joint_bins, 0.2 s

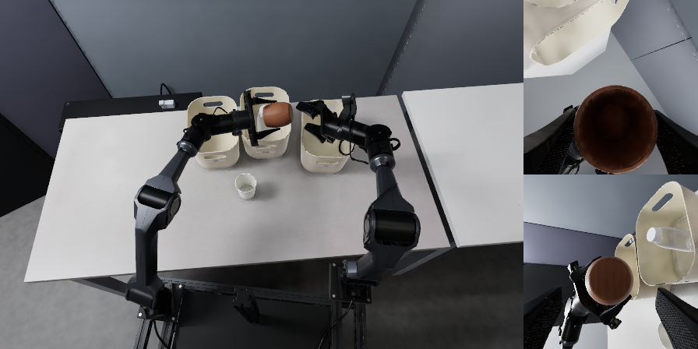R joints -5 91 -68 83 56 -22, 422 -193 317, 65 71 -28, -5 -32 -95, 93. L joints -33 131 -115 -85 53 -49, 462 -101 284, 19 -97 -15, 80 6 60, 75. Camera -144 -29 1062, 46 -2 -89, -9 -100 -2

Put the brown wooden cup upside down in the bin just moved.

129 129 127 128 128 128 242 128 128 128 128 128 127 153
